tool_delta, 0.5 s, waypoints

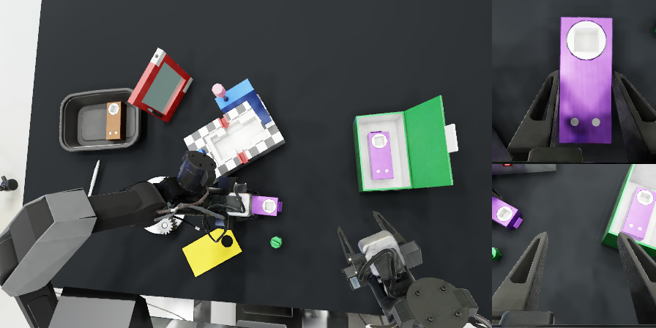R 61 554 -39, -34 58 74, 91 0 41, 55. L -143 705 -7, 67 74 -6, -8 0 -100, 40. Camera 730, -22 97 11, 98 22 0

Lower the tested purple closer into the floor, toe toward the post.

R500500500500501500501 L519491463500500500460
